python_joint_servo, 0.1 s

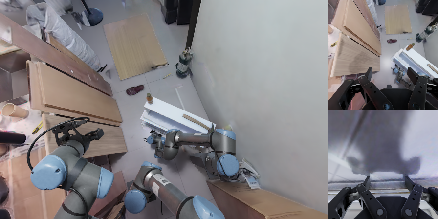R joints -27 -223 -30 -27 66 -68, 433 47 7, 29 -33 -90, 74 67 -1, 87. L joints -45 -54 -110 -84 71 41, 376 335 1185, 48 2 -88, 0 -100 -2, 87. Camera 188 39 1847, 26 -9 -96, -33 -94 0
right.servo_j([-0.472, -3.896, -0.525, -0.473, 1.154, -1.182])
right.gripper.move(0.087)
left.servo_j([-0.791, -0.945, -1.919, -1.466, 1.242, 0.712])
left.gripper.move(0.087)

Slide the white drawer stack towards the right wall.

right.servo_j([-0.485, -3.896, -0.527, -0.461, 1.153, -1.189])
